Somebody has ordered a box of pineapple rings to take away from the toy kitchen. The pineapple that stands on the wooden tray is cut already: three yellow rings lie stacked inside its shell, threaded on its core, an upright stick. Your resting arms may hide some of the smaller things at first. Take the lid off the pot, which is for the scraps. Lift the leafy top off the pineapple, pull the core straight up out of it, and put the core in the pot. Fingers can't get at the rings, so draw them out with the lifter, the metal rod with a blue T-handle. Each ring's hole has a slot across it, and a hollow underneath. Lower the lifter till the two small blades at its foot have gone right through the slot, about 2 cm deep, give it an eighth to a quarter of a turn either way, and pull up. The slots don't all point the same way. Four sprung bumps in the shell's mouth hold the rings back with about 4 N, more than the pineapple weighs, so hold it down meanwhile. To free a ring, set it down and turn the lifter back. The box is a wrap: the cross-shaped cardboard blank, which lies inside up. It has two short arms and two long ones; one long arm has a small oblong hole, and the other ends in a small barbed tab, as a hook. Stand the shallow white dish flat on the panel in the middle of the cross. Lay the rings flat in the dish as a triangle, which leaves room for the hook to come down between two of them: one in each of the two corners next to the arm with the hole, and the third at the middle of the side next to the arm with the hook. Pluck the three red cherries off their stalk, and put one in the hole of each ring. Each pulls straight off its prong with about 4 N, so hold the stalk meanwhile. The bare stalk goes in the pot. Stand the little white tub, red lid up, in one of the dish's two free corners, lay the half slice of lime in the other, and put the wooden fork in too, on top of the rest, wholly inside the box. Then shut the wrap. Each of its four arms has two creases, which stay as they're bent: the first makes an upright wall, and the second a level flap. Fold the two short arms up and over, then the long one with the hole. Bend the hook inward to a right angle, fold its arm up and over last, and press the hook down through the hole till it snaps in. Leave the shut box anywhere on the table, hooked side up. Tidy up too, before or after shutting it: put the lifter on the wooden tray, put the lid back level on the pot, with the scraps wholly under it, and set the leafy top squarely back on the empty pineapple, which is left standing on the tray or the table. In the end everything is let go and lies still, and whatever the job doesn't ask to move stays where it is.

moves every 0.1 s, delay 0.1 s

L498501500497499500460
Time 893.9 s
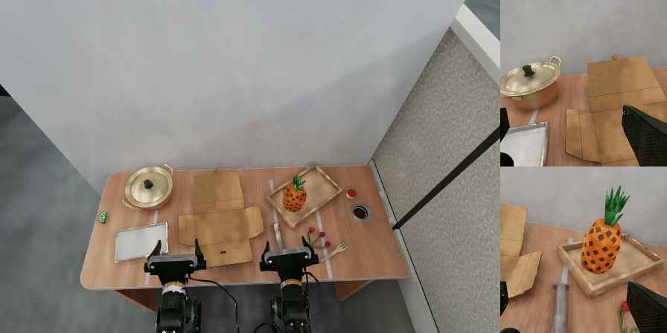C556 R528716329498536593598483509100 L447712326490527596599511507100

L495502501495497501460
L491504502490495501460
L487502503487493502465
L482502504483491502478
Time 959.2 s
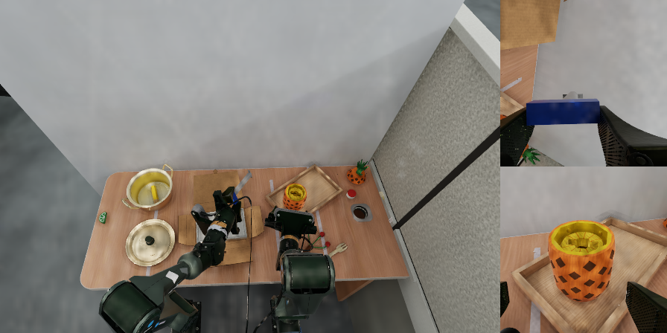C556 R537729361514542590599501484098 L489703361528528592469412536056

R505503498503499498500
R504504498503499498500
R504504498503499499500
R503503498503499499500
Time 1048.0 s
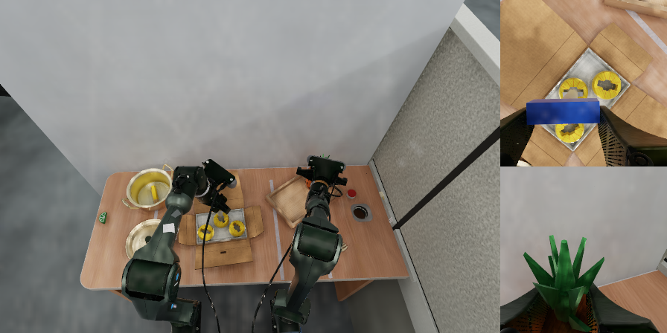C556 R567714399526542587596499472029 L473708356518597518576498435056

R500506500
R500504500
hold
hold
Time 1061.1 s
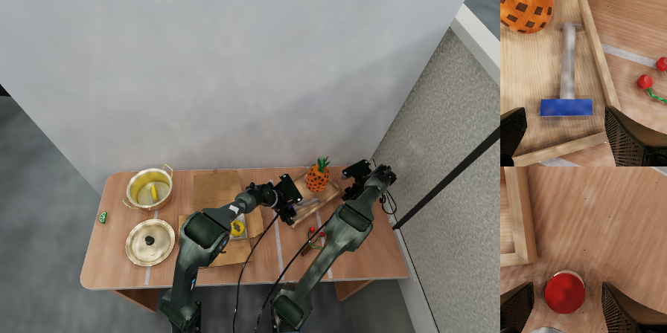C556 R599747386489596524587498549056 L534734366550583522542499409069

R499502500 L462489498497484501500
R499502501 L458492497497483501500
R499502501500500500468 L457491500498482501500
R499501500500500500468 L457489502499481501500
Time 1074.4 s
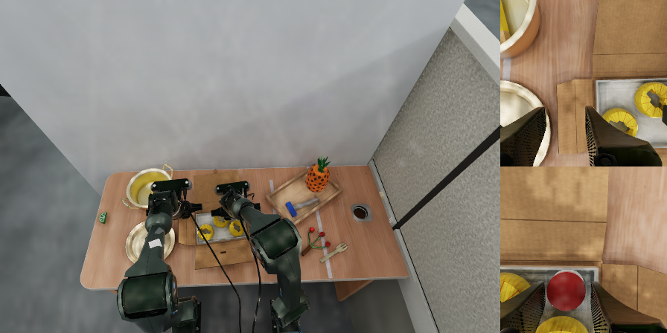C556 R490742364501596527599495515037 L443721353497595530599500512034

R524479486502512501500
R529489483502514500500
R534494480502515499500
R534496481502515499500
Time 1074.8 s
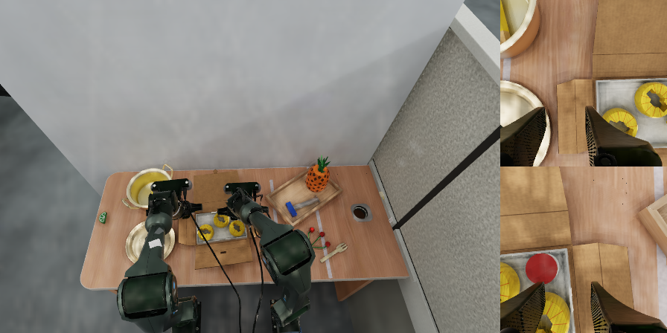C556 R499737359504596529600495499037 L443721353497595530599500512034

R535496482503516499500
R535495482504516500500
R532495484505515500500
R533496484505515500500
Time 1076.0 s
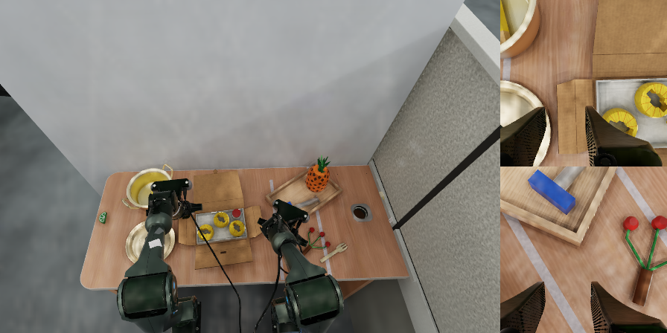C556 R533736342523593530586495450037 L443721353497595530599500512034

R530497484504513499500
R527497486504512500500
R524497488504511500500
R520497490503509500500
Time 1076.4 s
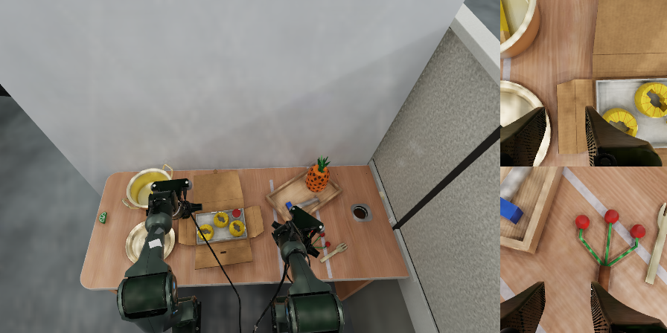C556 R544736335528591529576497435037 L443721353497595530599500512034

R514497493502506499500
R512497495502504499500
R510497496502504499500
R509497496502503499500
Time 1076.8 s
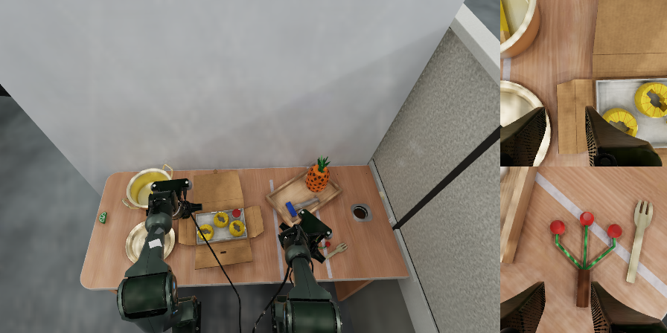C556 R549736333531591528571498430037 L443721353497595530599500512034

R509497496502503500500
R509497496502503500500
R508497497502503500500
R505498497
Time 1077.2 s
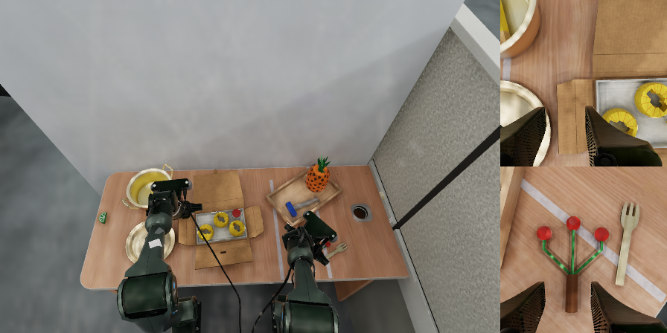C556 R552736332532590528568498427037 L443721353497595530599500512034

R502498499
R500498500
R500498500
R500498500
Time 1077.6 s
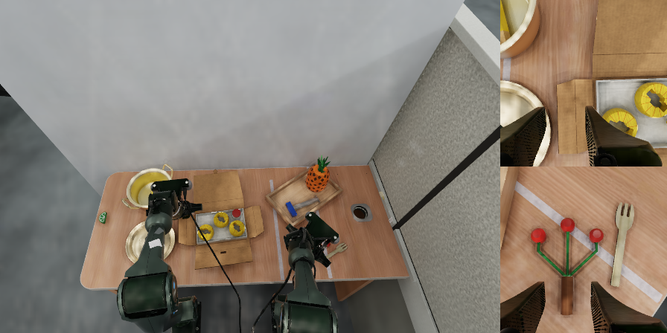C556 R553736331533590528567499426037 L443721353497595530599500512034

R499498500
hold
hold
hold
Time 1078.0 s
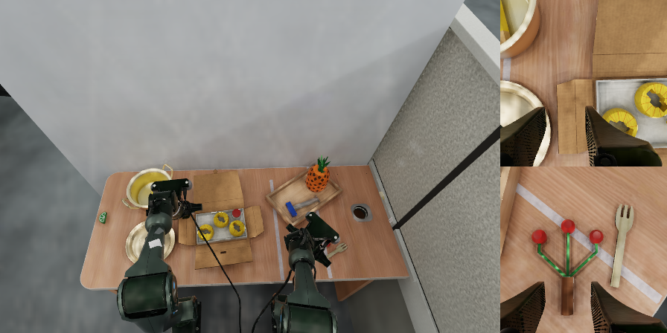C556 R553736331532590529567499426037 L443721353497595530599500512034

hold
hold
R499510502
R498518503
R499519503500499499500
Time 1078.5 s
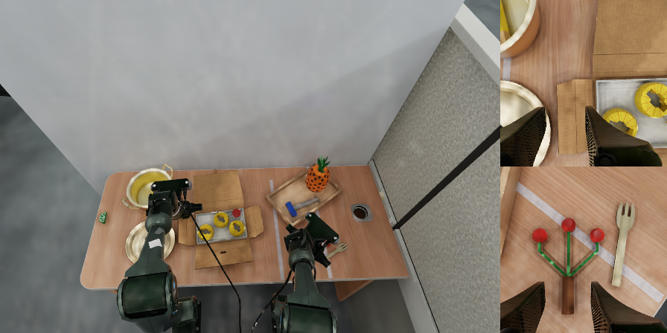C556 R552738331532590529567500426037 L443721353497595530599500512034

R500518503
R500516503
R500515502
R500513501
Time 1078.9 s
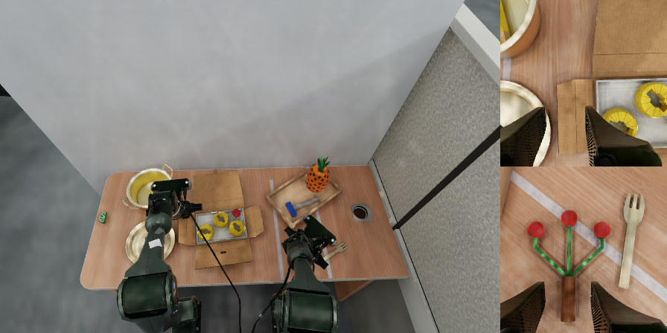C556 R552743332533590530568500426037 L443721353497595530599500512034

R501510501
R501510501
R500510500
R500511500
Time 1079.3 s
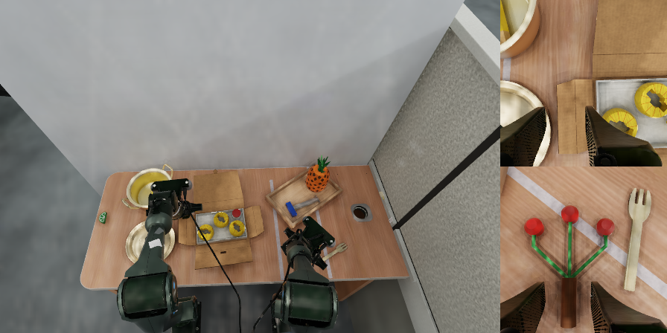C556 R552745332533590530568500427037 L443721353497595530599500512034

R500510500
R500507500
R500504500
R501503499
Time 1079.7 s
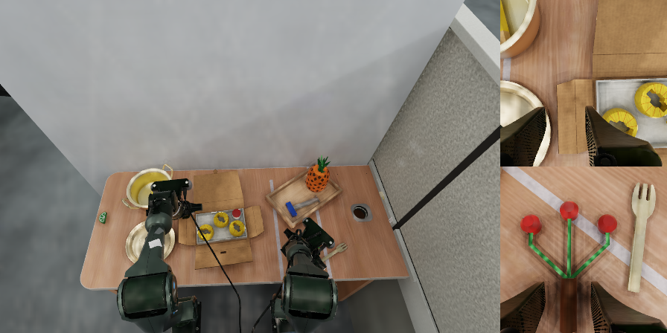C556 R552747333533589531567501426037 L443721353497595530599500512034

R501503499
R500503499498499500495
R500502499498499500495
R500501499499500500492
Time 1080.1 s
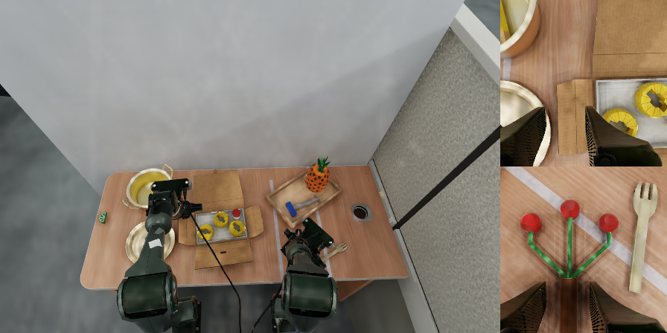C556 R552748332533590530568499427032 L443721353497595530599500512034

R500500500500500500492
R500500500500501500492
R500500500500501500492
R500500500500501500492
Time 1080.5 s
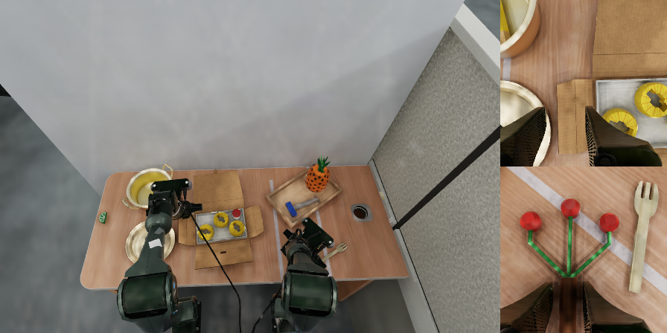C556 R552748332533590529569499427020 L443721353497595530599500512034

R500500501500500500492
R500500501500500500492
R500499501500500500494
R500499501500500500495
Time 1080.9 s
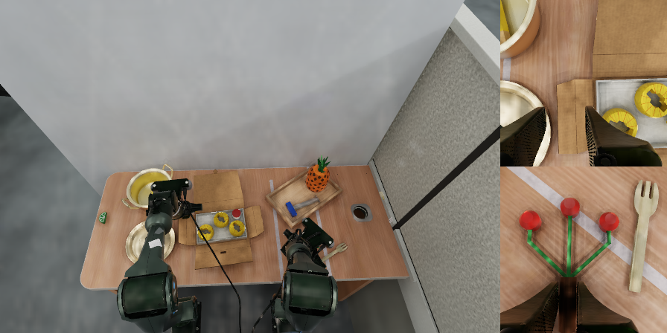C556 R552748332532590529568499427013 L443721353497595530599500512034

R501499501500500500495
R501500500500500500506
R500500500
hold
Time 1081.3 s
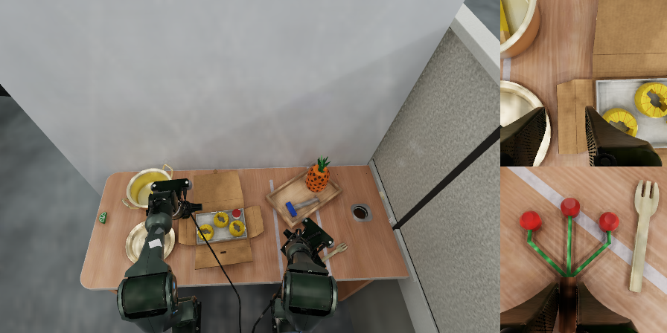C556 R552748332532590529568499427013 L443721353497595530599500512034

hold
R499490502503498500500
R497480504505494500500
R494475508509489499500
R493475510512485498500
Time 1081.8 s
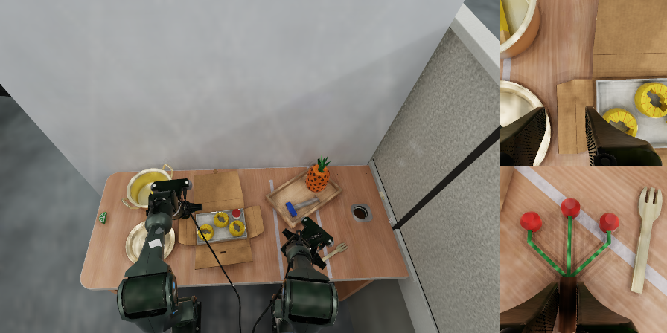C556 R550744334530589535573503431013 L443721353497595530599500512034

R492478511513483496500
R490481511513481495500
R488483512512480494500
R488484513511478493500
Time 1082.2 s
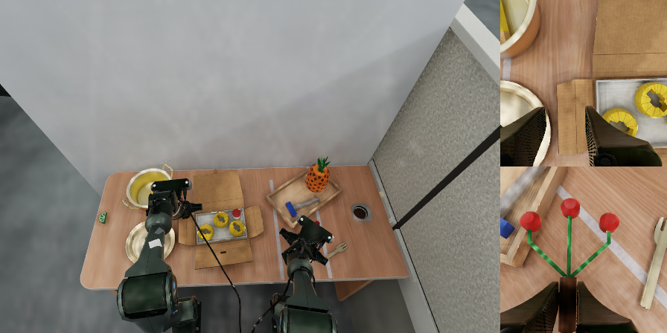C556 R547738337525582551584508446013 L443721353497595530599500512034

R488486514510477492500 L513501501499499499500
R488487514510477491500 L526501502498498497500
R488489513508480492500 L538502503497498496500
R489491512507482492500 L543504502496497495500
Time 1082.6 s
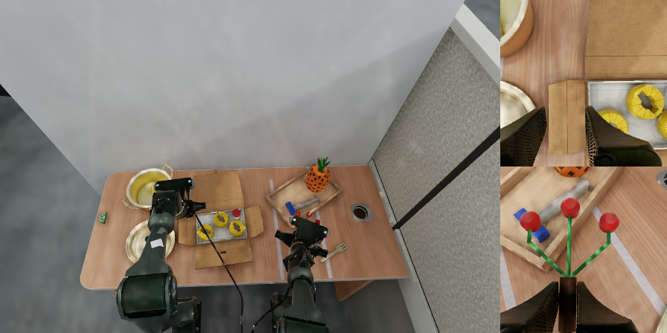C556 R544735341517575563595505468014 L449720354499595531599497514034

R490492510506484493500 L545506501494497495500
R492495507505489495500 L531506500495497496500
R492496506505489495500 L531505500495497496500
R491497507505488494500 L535506500495497496500
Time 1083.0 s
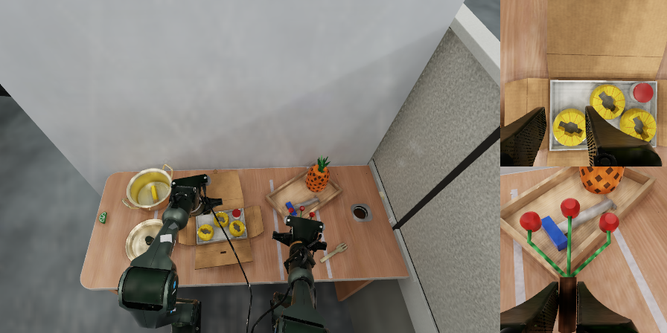C556 R542733344512571569598500482014 L461721356503596528598492518034

R490497508505487493500 L543506500494497495500
R492497507504491495500 L532506499495498497500
R492498507504491495500 L533505499494497497500
R491499507504490495500 L537506499494497496500
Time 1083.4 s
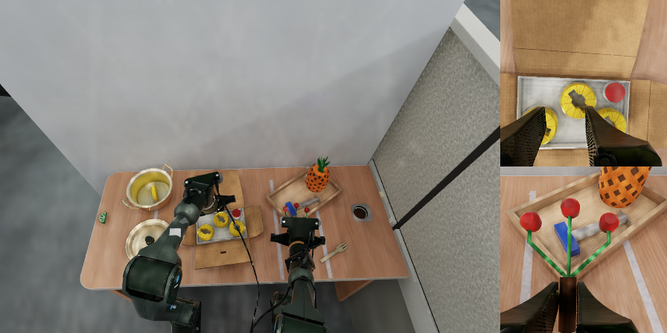C556 R540732346508568572600495493014 L472722357506597525597488521034

R489499509504487494500 L544506500494496495500
R491499507504490495500 L534506499495497496500
R491499507504490495500 L534505498494497496500
R490500508503488494500 L538505499494497496500
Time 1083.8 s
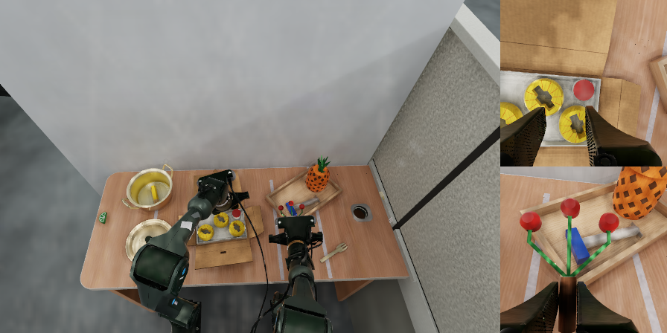C556 R537732348504566575599488505014 L484722359510597523596484525034

R489501509504487494500 L544506499494497495500
R491499507503490496500 L534506498495498496500
R491500508503489495500 L533506497494497496500
R491502507503489495500 L533505498494497496500
